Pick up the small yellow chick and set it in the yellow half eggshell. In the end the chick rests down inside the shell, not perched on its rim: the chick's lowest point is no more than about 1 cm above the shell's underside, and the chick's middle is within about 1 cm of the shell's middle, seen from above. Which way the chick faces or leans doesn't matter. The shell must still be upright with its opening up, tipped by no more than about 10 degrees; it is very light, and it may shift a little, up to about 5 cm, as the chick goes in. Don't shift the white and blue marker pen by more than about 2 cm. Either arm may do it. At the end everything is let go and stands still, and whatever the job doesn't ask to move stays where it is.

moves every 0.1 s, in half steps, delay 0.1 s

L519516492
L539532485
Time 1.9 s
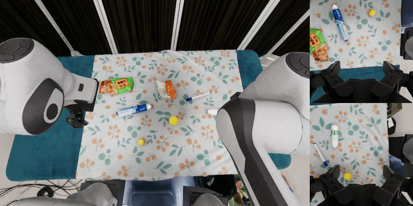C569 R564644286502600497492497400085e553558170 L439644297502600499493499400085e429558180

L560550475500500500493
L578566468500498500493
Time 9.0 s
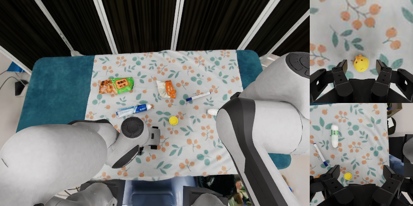C569 R564644286502600497492497400085e553558170 L482712279500600501493501400058e445553235

hold
hold
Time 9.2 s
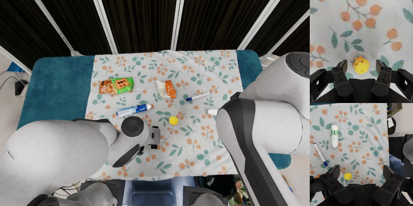C569 R564644286502600497492497400085e553558170 L482713279501600500493500400058e445554237

L498494502
L498494500
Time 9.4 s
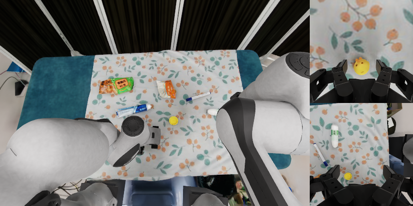C569 R564644286502600497492497400085e553558170 L483713279501600499493499400058e446554238

L496494500
L496494500
L496494500
L496494500
L496494500
L498494500
L498494500
L498494500
L498494500
L496496498
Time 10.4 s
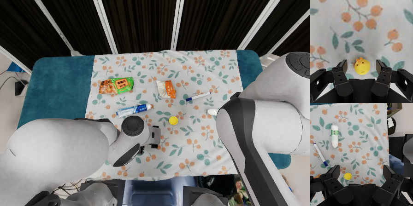C569 R564644286502600497492497400085e553558170 L483713280501600500494500400058e446554237

L496498496
L496500494
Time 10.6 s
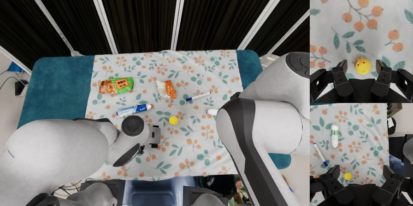C569 R564644286502600497492497400085e553558170 L483712280501600500494500400058e445554237

L498500494
L498500496
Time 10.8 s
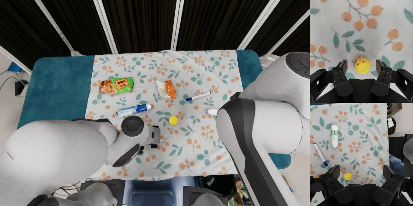C569 R564644286502600497492497400085e553558170 L482712280501600500494500400058e445554237

L500500498498502502460
L502500498498500502460
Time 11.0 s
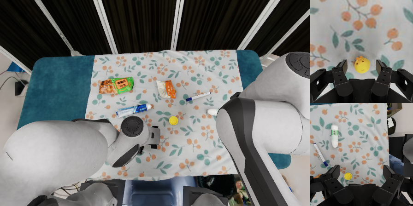C569 R564644286502600497492497400085e553558170 L482712280501600500493500400058e445554236

L502500500500500502460
L504500502500500500460
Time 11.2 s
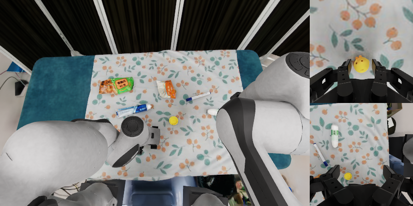C569 R564644286502600497492497400085e553558170 L482712279500600500493500400035e445554236

L504500502500498500473
L504500502500498500476
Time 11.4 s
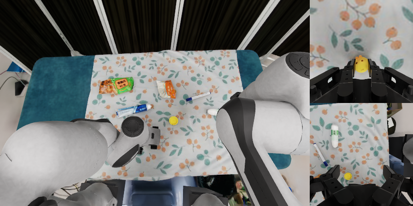C569 R564644286502600497492497400085e553558170 L482712279500600500492500400025e445554236

L504500502500498500476
L504500502500498500476
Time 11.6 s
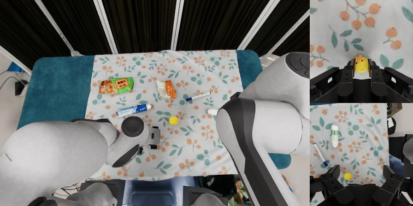C569 R564644286502600497492497400085e553558170 L482712279500600500492500400025e445554236

hold
hold
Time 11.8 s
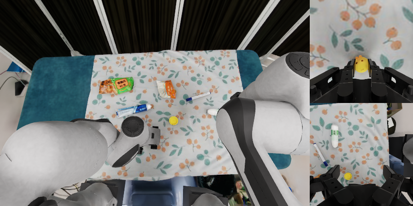C569 R564644286502600497492497400085e553558170 L482712279500600500493500400025e445554236

hold
hold
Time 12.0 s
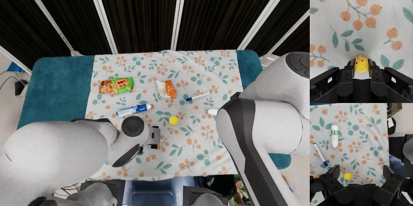C569 R564644286502600497492497400085e553558170 L482712280500600500493500400025e445554236

L504472502
L508442503
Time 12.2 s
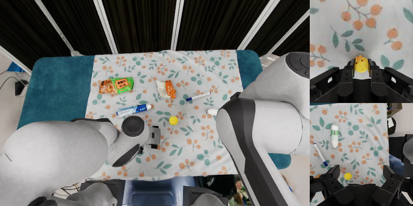C569 R564644286502600497492497400085e553558170 L482712280500600500493500400025e445554236

L532412520
L547390536
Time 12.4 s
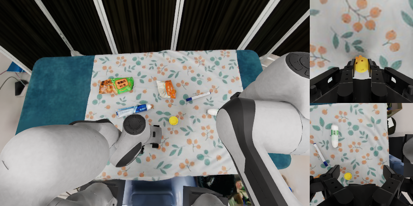C569 R564644286502600497492497400085e553558170 L483709280499600498494498400025e445553232

L564402547
L576426550
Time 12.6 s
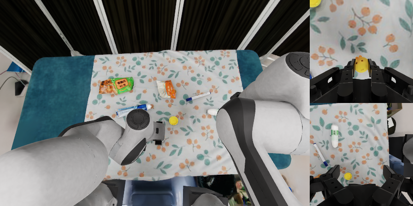C569 R564644286502600497492497400085e553558170 L487702283498600499494499400025e444552225

L580456544
L583486542496498496490
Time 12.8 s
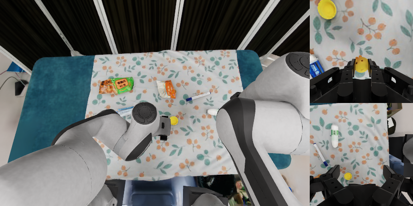C569 R564644286502600497492497400085e553558170 L492694287498600502492502400025e443551220

L584504546494498496490
L586518548492500497490
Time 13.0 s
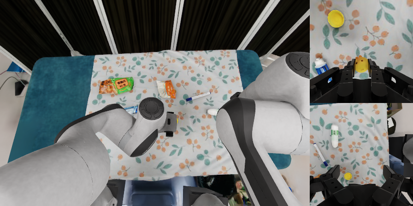C569 R564644286502600497492497400085e553558170 L497691290498600503493503400025e444551220

L590534551492500497490
L593544555490500497490
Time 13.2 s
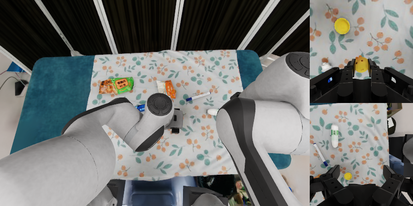C569 R564644286502600497492497400085e553558170 L502690294498600504493504400024e445552224

L593548555490500497490
L586554550490500495490
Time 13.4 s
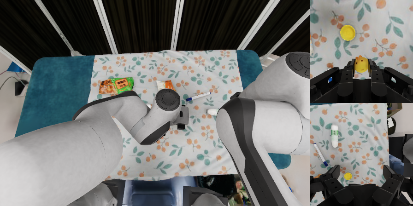C569 R564644286502600497492497400085e553558170 L508690297498600504493504400024e447553231

L577554542490500495490
L565554533492500497490
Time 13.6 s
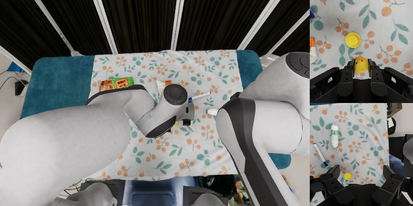C569 R564644286502600497492497400085e553558170 L514692301499600503493503400024e448555238

L550550526492500499490
L538542521494500498490
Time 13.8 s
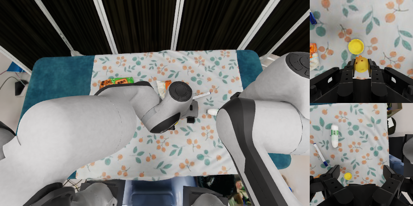C569 R564644286502600497492497400085e553558170 L518694303499600503493502400024e450557243

L529540516494500498490
L521540514
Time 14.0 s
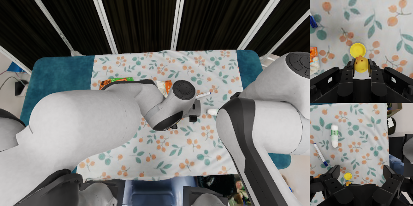C569 R564644286502600497492497400085e553558170 L520696305499600502493502400024e451559246

L517540511
L517542511
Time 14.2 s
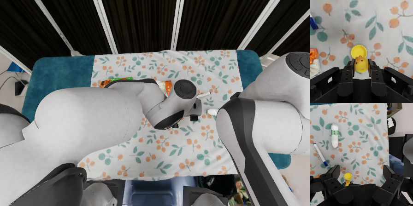C569 R564644286502600497492497400085e553558170 L521697305499600502493502400024e452559248

L517544509
L517544511
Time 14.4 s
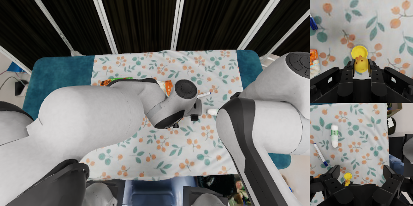C569 R564644286502600497492497400085e553558170 L522698306499600502493501400024e452560249

L517540509
L515534507
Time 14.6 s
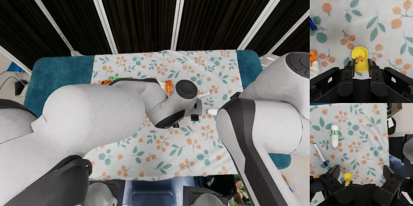C569 R564644286502600497492497400085e553558170 L522699306499600501493501400024e453561250

L513530507
L510528505
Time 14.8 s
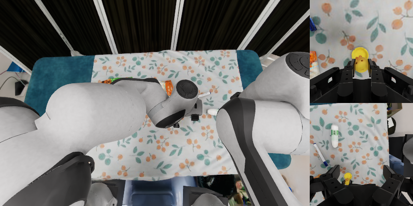C569 R564644286502600497492497400085e553558170 L522700306499600501493501400024e453561251

L508526505
L508526505
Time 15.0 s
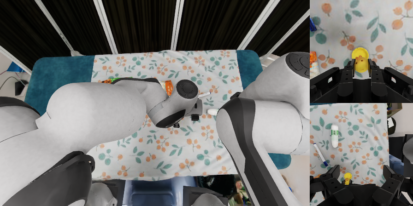C569 R564644286502600497492497400085e553558170 L522700306499600501493501400024e453562252

L510524505
L508520503
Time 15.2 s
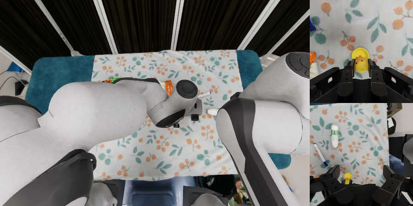C569 R564644286502600497492497400085e553558170 L523701306499600500493500400024e454562252

L506512504
L504502502
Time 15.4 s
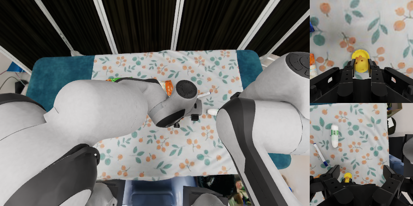C569 R564644286502600497492497400085e553558170 L523703307500600500493500400024e454563254

L500494502
L498490500
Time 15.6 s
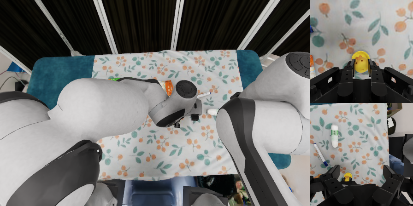C569 R564644286502600497492497400085e553558170 L524704307500600499493499400024e455564255

L498492500
L496492498
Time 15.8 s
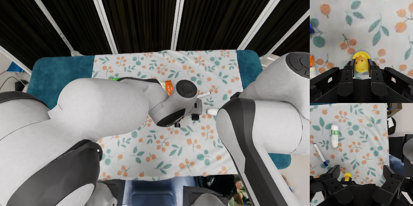C569 R564644286502600497492497400085e553558170 L524704307500600499493499400024e455564255

L496494498
L494494498
L494494498
L494494498
L494494498
L494494496
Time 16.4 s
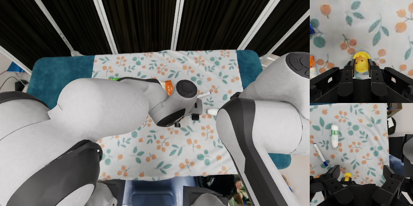C569 R564644286502600497492497400085e553558170 L524704307500600499493499400024e455564255

L494496496
L494498494
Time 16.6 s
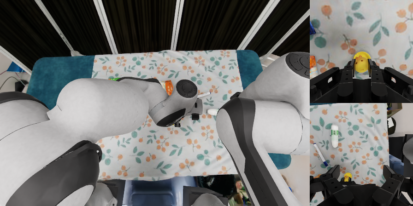C569 R564644286502600497492497400085e553558170 L524704307500600500493500400024e455564255

L494500494
L496500496
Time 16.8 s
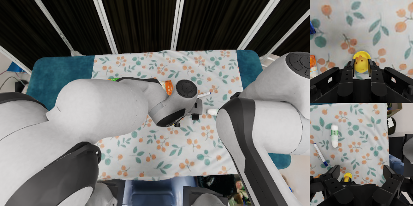C569 R564644286502600497492497400085e553558170 L524703307500600500493500400024e455563254

hold
hold
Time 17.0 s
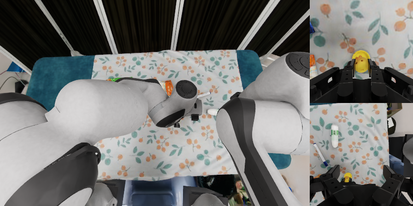C569 R564644286502600497492497400085e553558170 L524703307500600500493500400024e454563254

hold
L502512502
L502522502
L502530504
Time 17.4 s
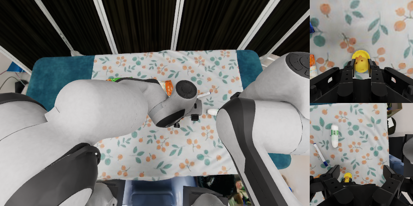C569 R564644286502600497492497400085e553558170 L523703307500600500493500400024e454563254

L506536504
L510538503
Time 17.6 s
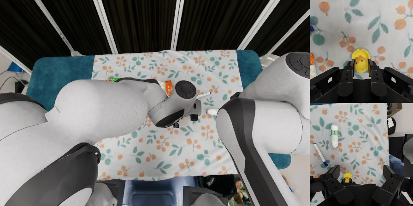C569 R564644286502600497492497400085e553558170 L522704307499600500492500400024e454563254

L514540503
L516544505
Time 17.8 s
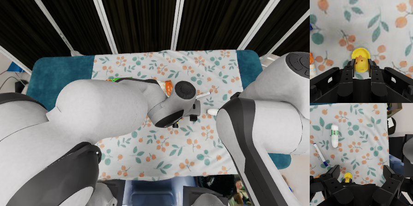C569 R564644286502600497492497400085e553558170 L522705307499600500492500400024e455564254

L518544505
L518542505
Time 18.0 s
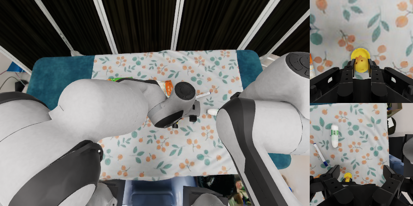C569 R564644286502600497492497400085e553558170 L522706307499600500491500400024e455564255

L518536505
L520530504
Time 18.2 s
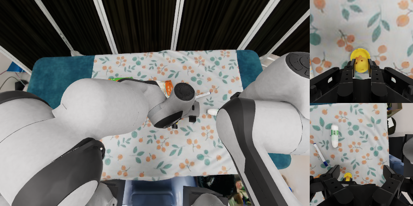C569 R564644286502600497492497400085e553558170 L522708307499600500491500400024e456565256

L521526506
L521522506500494498490
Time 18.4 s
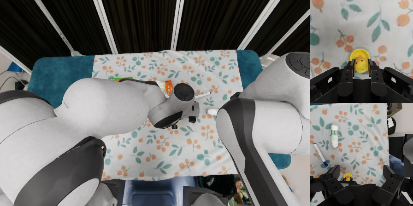C569 R564644286502600497492497400085e553558170 L521708306499600500491499400024e456565256

L519522509500494498490
L519522509
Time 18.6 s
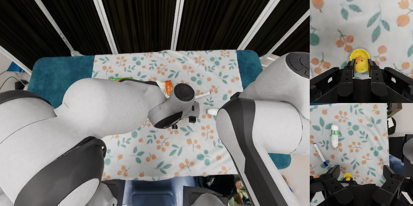C569 R564644286502600497492497400085e553558170 L522708306499600500491500400024e456565256

L519522509
L515518507
